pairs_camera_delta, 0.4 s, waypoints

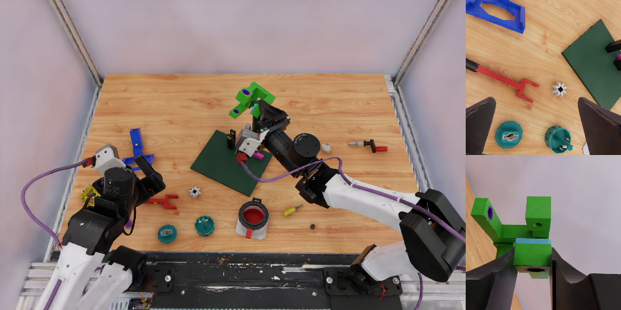R 64 -116 828, -63 -72 31, 36 -61 -71, 32. L -233 73 855, -6 -41 91, 86 -48 -16, 88. Camera 954, -2 -52 -86

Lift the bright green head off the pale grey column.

R: position x=+26 y=-41 z=+101 rotation rx=-27.4 ry=-22.5 rz=+19.1 grip=-14 | L: position x=+0 y=+0 z=+0
